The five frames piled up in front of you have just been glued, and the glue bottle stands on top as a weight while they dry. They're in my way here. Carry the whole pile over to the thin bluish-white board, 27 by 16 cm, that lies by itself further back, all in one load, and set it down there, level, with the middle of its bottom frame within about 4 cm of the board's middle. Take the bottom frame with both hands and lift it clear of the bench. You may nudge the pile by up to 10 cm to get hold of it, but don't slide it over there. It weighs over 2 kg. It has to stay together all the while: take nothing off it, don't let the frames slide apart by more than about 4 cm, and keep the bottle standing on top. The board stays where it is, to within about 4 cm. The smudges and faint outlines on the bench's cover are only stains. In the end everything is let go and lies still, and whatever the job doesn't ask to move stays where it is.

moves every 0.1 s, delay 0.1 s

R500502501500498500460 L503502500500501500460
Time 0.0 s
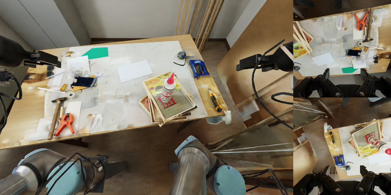C562 R590582329501589546400499504087 L405579333501588548400501501087

R499504503500496500460 L505504500500501500460
R499510506500491499460 L512510500500503500460
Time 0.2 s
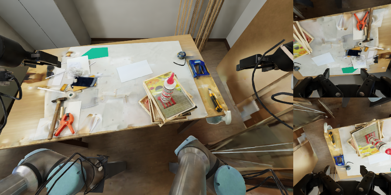C562 R590582329501589546400499503087 L406579333501588548400501501087

R498516510500486499490 L518515500500505500490
R497524514499479499460 L527522500500508500460
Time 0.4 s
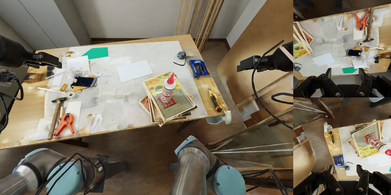C562 R590583329499589546400499500062 L407580333501588548400501502072

R496530517499474498476 L534528500499510500466
R495537521499468498483 L542535500499512501480
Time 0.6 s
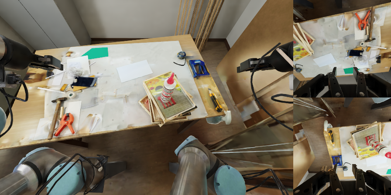C562 R589585331496589546400500493047 L410583333503588548400501505049

R494542524499463498484 L548540500499514501484
R493548526499458497500 L555547500499515501488
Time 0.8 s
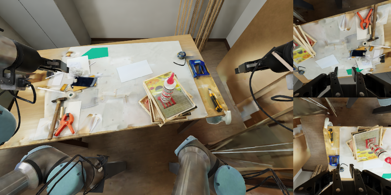C562 R589589333491589544402500480031 L414587333505588547400500509039

R492553528499454497500 L559551500499517501500
R491558529499450497500 L563556501499518501500
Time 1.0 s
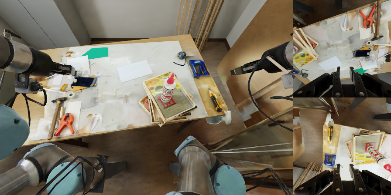C562 R588595336485590542407501464030 L421592333507588547401500516031

R491562529499448497500 L566560501499519501500
R490565529499445497500 L567564502499520501500
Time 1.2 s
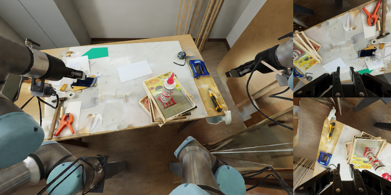C562 R587602340478590538416502446030 L428598334511588546403500523031

R489568528499443497500 L569567502498521501500
R489569527499442497500 L569570503498522501500
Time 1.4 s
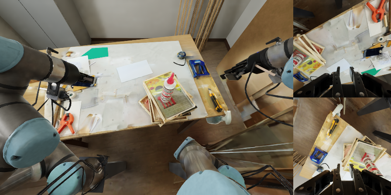C562 R586609343472591531430503428030 L436606334514589544405499531031

R489570526499442496500 L568572504498522501500
R488570523499442496500 L566573506498522501500
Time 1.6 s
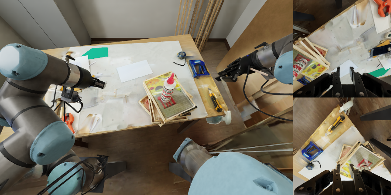C562 R585618346466591523450503414030 L445614334517589542408499539031

R488571521499443496500 L563574507498521501500
R488569517499444497500 L559573508498520501500
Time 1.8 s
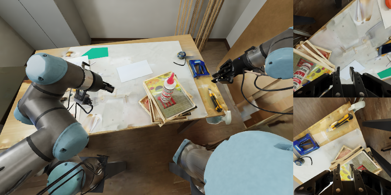C562 R584626349463592514472503404030 L453623335521589540412499548031

R487568514499446497500 L555573509499520500500
R488565510499449497500 L550570509499519500500
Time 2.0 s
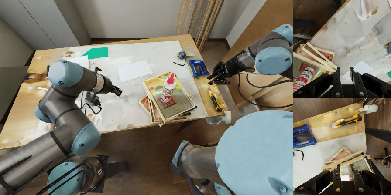C562 R582635352463593505495503400030 L460631336524590537416499555031

R488562507499451497500 L545568510499518500500
R488556503499455497500 L538563511499517501500
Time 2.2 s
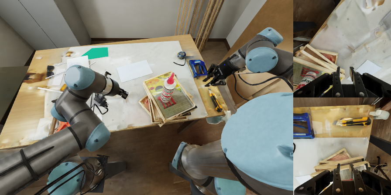C562 R581643353464593496517503401030 L466640338527590535421500562031

R489552501499459497500 L533559511499515501500
R490544498499465498500 L527552511499513501500
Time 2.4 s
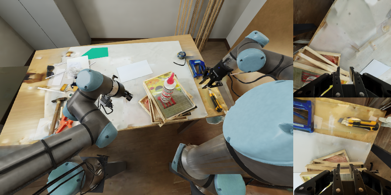C562 R580650353466594489536502407030 L471648339529590532426500567031

R491538497499470498500 L522546510499511500500
R493529497499477499500 L515536508499509500500
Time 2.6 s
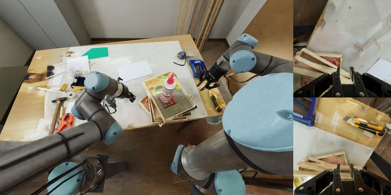C562 R578655353469594484550501413030 L475654340530590530430500571031

R494522497499482499500 L511528506499507500500
R496515497500488499500 L506518504500504500500
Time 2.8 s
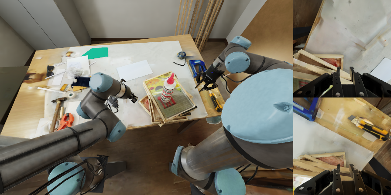C562 R578659353472594480559500419030 L477659342531591529433500574031

R497509498500493500500 L504511502
R498505499500496500500 L502505502
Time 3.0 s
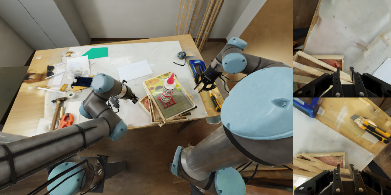C562 R577661353474594478563500423030 L478661342532591528434500576031

R499503499 L501503501
R499502500
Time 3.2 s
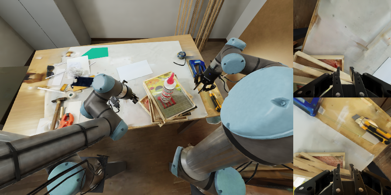C562 R577662352474594478565500424030 L478662342532590528435500576031

hold
hold
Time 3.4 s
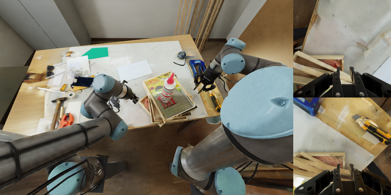C562 R577662352474594478565500424030 L478662342532590528435500576031

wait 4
R499503498 L502504501
R497507496 L504507501
R494518493 L509517504499501500500
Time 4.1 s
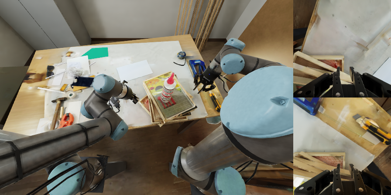C562 R577662352474594478565500424030 L479663342532590528435500576031

R491527490 L512526507
R489536489 L515534510
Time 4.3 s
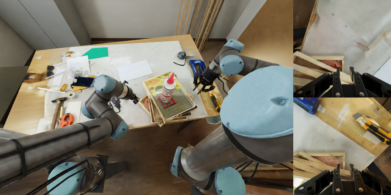C562 R576664352474594478565500424030 L479665343532591528435500576031

R488542488 L517539512
R488542488 L517540512
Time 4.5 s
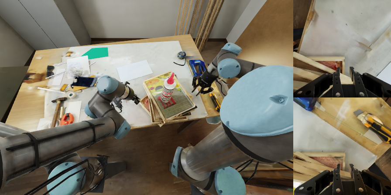C562 R575668350474594478565500424030 L481668344532591527435500576031

R488541489 L516539512
R490535491 L513533510
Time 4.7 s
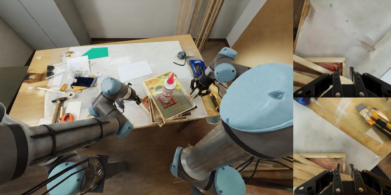C562 R573673349474594478565500424030 L483673345532591527435500576031

R491530492 L511528509
R493522495 L508520507
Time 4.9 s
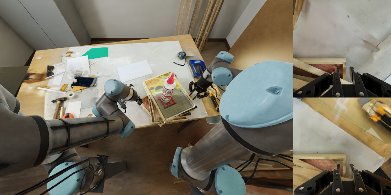C562 R572678348474594478565500424030 L484678346532591527436500576031

R495515496 L506514505
R497509498500500500469 L504508503500500500470
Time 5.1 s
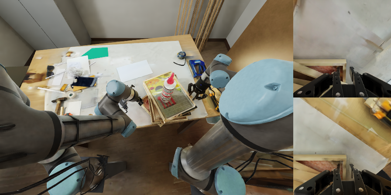C562 R571681347474594478565500424030 L485681347532591527436501576031

R498506498500500500469 L503504502500500500470
R499503499500500500469 L503502502500500500470
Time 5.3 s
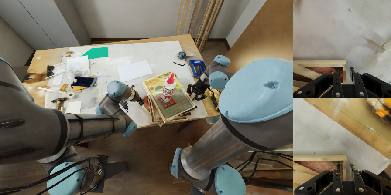C562 R571682347474594478565500424030 L486682348532591527436501576031

R499502499 L502501502
R499501499500500500485 L502500502500500500478
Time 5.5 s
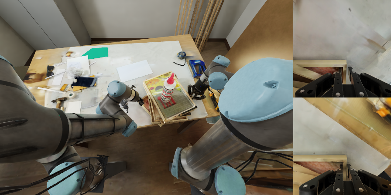C562 R571682347474594478566500424012 L486682348532591526436501577016

R500501499500500500489 L501499501500500500490
R500499499500500500489 L498495498500500500490
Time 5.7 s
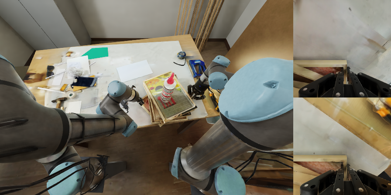C562 R571682347474594478566500424010 L486682348532591526436501577010

R500498499500500500489 L498493498500500500490
R499493499 L498489498
R499487500 L498485499
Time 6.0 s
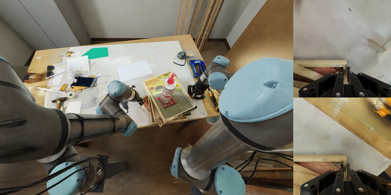C562 R571682346474594478566500424010 L486682347532591526436501577010

R500482500 L499481500
R501478502 L500478500
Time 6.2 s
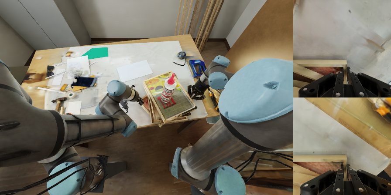C562 R570682346474594477566500425010 L486681347532591526436501577010

R501479502 L500479501
R501481502 L500480501
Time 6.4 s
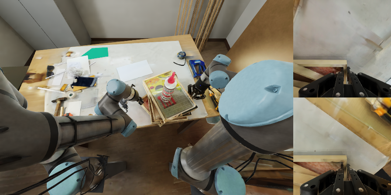C562 R570679346474594477566500425010 L486678347532591526436501577010

R501486502 L500485501
R501490502 L500490501
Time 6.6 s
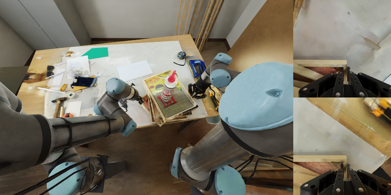C562 R570677346474594477566500425010 L486676347532591526436501577010

R501493502 L500493501
R501495502 L500495501
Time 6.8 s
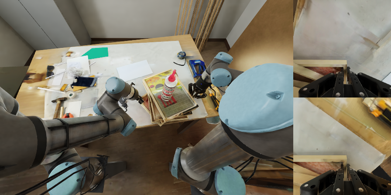C562 R570676346474594477566500425010 L486675347532591526436501577010

R501496501 L500496501
R501498501 L500497501
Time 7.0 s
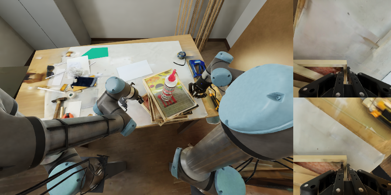C562 R570676346474594477566500425010 L486675347532591526436501577010

L500498500
hold
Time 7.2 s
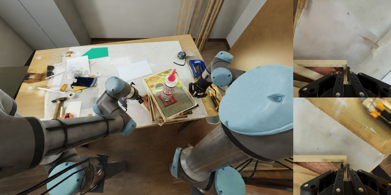C562 R570675346474594478566500425010 L486675347532591526436501577010

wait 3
R498500503 L497498503
R496499505 L495497506
R490497513 L488495513
